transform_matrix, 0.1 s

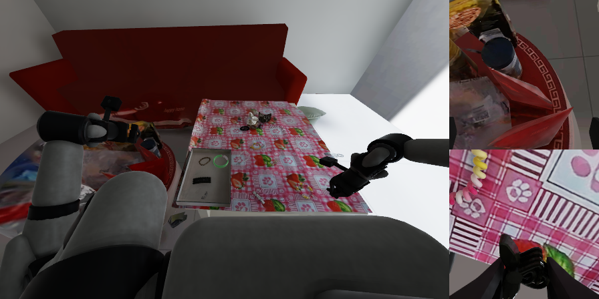R 301 -368 58, -1 1 -100, 39 -92 -1, 28. L 478 440 221, 75 11 -65, -2 -98 -19, 89. Base. Camera 64 58 544, 70 0 -72, -1 -100 0
right matrix: 0.921 0.390 -0.013 0.301 0.390 -0.921 0.008 -0.368 -0.009 -0.013 -1.000 0.058; gripper: 0.028
left matrix: 0.659 -0.022 0.752 0.478 -0.156 -0.982 0.108 0.440 0.736 -0.189 -0.650 0.221; gripper: 0.089
base: 0.000 0.000 0.000

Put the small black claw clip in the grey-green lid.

right matrix: 0.921 0.390 0.012 0.310 0.390 -0.921 0.002 -0.370 0.012 0.003 -1.000 0.073; gripper: 0.022
left matrix: 0.659 -0.023 0.752 0.479 -0.156 -0.982 0.106 0.440 0.736 -0.187 -0.651 0.221
